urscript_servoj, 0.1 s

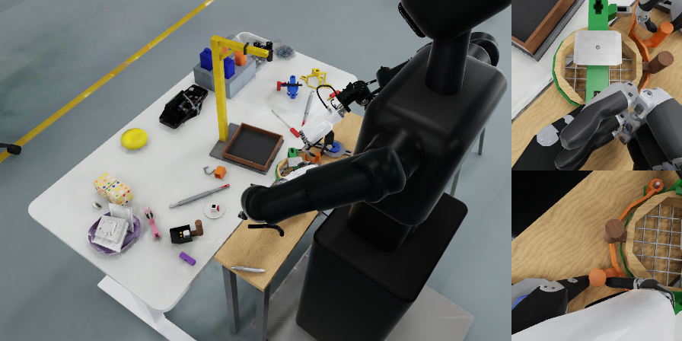R joints 35 -27 18 77 -128 1 15, 297 -92 33, -34 28 -90, 61 79 2, 16, tips -15 126 190, -16 170 200, -26 128 150, -48 134 143, -69 139 137. L joints -51 24 16 -67 -143 44 28, 276 48 52, 37 -33 -87, -66 -75 0, 21, tips 57 134 191, 60 178 201, 60 135 146, 80 139 136, 101 145 128. Camera -145 775 1143, 40 -48 -78, -77 -64 0
servoj([0.6022, -0.4740, 0.3102, 1.3389, -2.2336, 0.0166, 0.2695]) # right
rq_move(213) # right
set_thumb([-0.015, 0.126, 0.190]) # right
set_index([-0.016, 0.170, 0.200]) # right
set_middle([-0.026, 0.128, 0.150]) # right
set_ring([-0.048, 0.134, 0.143]) # right
set_little([-0.069, 0.139, 0.137]) # right
servoj([-0.8939, 0.4261, 0.2781, -1.1706, -2.4967, 0.7651, 0.4869]) # left
rq_move(200) # left
set_thumb([0.057, 0.134, 0.191]) # left
set_index([0.060, 0.178, 0.201]) # left
set_middle([0.060, 0.135, 0.146]) # left
set_ring([0.080, 0.139, 0.136]) # left
set_little([0.101, 0.145, 0.128]) # left

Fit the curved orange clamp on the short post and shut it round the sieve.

servoj([0.6202, -0.4587, 0.3054, 1.3037, -2.2379, 0.0103, 0.3053]) # right
rq_move(255) # right
set_thumb([-0.015, 0.125, 0.191]) # right
set_index([-0.016, 0.169, 0.200]) # right
rq_move(255) # left
set_index([0.060, 0.178, 0.200]) # left
